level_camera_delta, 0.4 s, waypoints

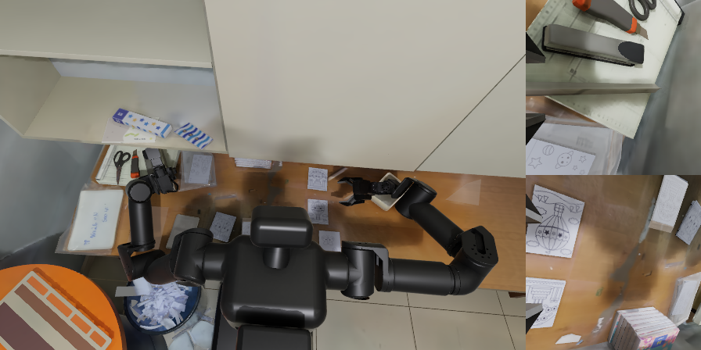R 346 1034 527, -64 72 26, -3 -36 93, 74. L -403 1064 628, -25 76 59, 91 -1 41, 49. Camera 1209, 2 86 51, 100 -2 0

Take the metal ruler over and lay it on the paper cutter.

R500500500500500500501 L503496491499501501501
